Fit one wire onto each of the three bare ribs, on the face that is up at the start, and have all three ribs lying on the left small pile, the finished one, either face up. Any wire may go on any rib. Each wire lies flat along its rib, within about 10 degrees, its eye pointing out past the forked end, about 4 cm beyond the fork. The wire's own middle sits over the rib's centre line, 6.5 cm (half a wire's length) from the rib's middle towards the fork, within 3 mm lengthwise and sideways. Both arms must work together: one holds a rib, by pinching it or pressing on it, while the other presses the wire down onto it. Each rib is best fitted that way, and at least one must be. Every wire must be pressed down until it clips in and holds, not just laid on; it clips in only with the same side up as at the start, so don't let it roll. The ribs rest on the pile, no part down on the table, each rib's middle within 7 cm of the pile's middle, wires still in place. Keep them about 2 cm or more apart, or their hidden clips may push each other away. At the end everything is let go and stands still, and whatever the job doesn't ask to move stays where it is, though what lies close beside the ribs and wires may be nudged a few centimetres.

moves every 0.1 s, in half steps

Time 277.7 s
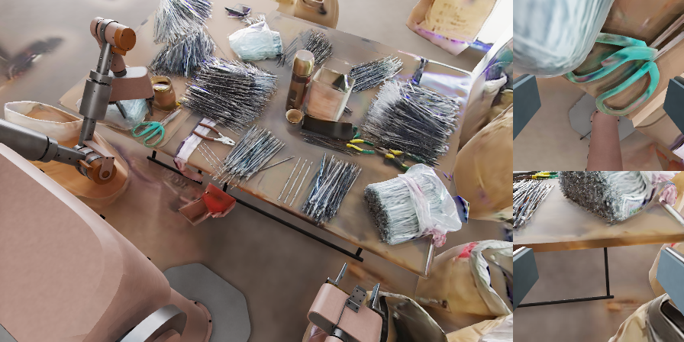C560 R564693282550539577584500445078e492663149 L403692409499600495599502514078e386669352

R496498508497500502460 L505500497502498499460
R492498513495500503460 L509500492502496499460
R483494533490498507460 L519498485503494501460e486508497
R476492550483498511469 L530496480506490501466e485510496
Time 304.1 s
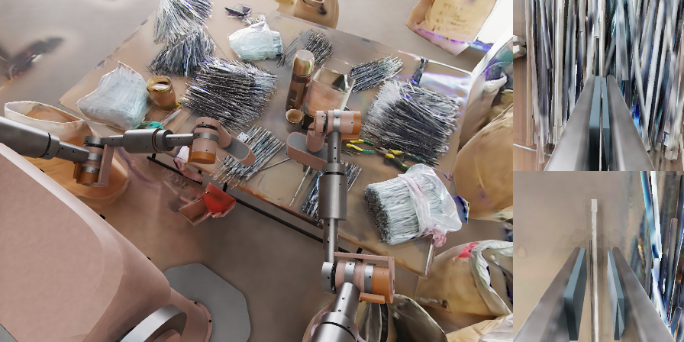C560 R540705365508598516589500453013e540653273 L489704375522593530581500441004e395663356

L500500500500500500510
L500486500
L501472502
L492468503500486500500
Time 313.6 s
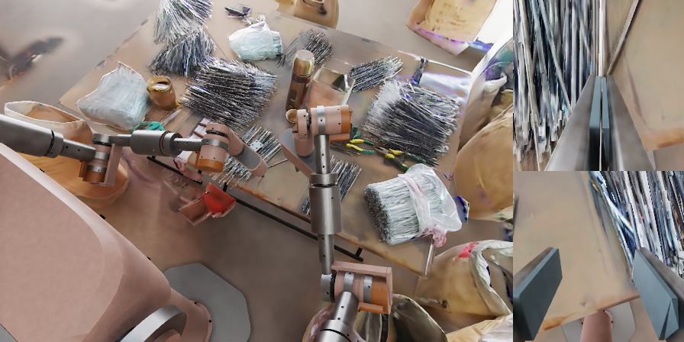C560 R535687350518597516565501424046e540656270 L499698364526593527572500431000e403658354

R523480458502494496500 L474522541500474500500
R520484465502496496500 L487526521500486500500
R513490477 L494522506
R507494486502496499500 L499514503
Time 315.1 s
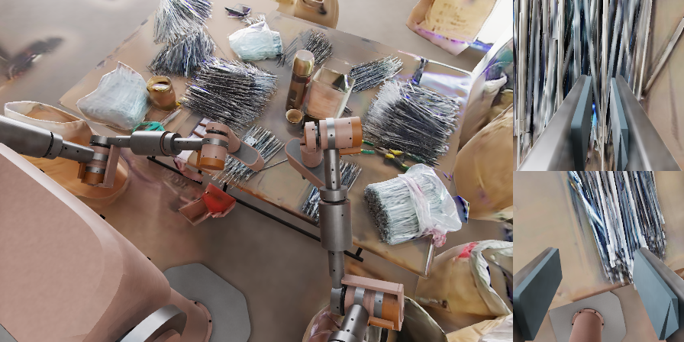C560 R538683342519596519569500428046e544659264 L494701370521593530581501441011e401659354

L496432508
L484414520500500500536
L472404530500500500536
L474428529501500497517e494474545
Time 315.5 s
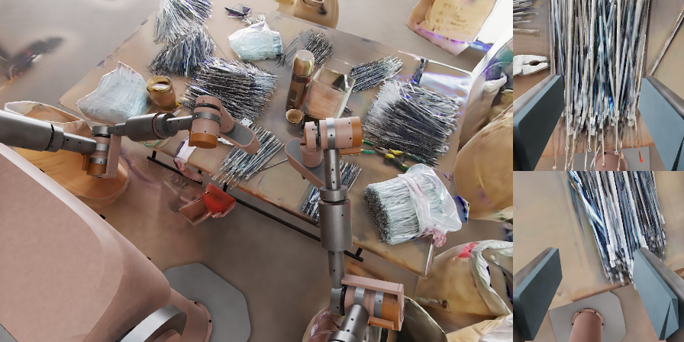C560 R538683342519596519569500428046e544659264 L491684374522593530581500441046e403655358

L481458522e489480541
L489484512
L498496504
hold
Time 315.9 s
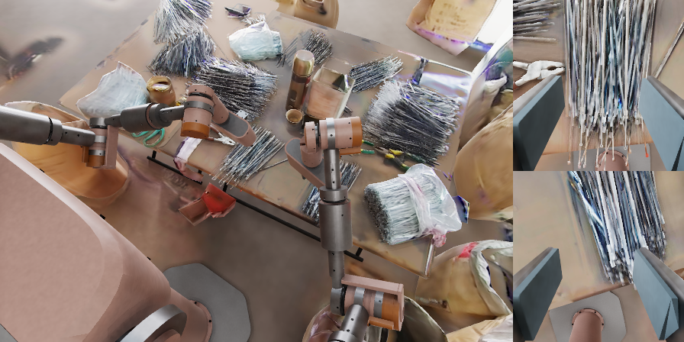C560 R538683342519596519569500428046e544659264 L489681376522593530581500441046e402653363

hold
hold
hold
hold
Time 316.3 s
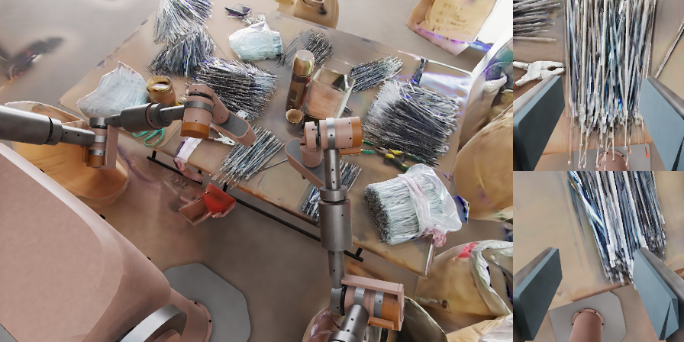C560 R538683342519596519569500428046e544659264 L489681376522593530581500441046e402653363

hold
hold
hold
hold
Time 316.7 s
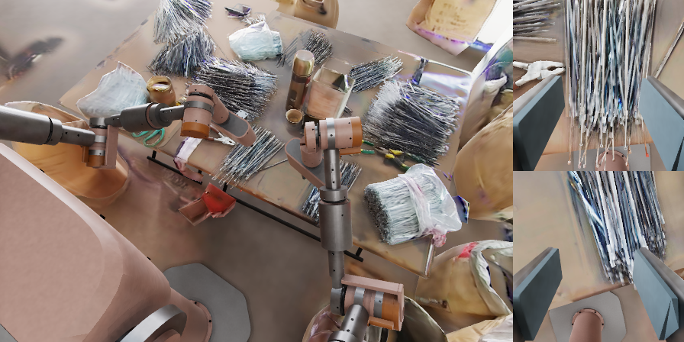C560 R538683342519596519569500428046e544659264 L489681376522593530581500441046e402653363

hold
hold
hold
hold
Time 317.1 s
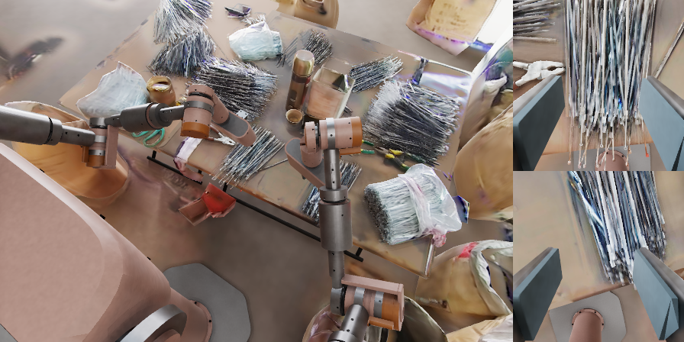C560 R538683342519596519569500428046e544659264 L489681376522593530581500441046e402653363

done
